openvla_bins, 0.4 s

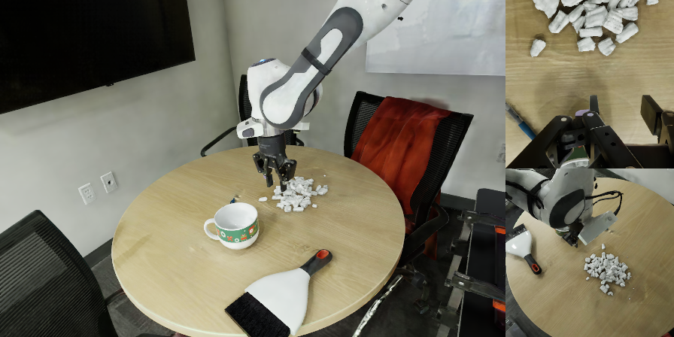R 70 49 855, 14 87 47, 74 22 -64, 46. Camera 581, -11 -87 -48

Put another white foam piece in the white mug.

143 145 143 127 128 128 135
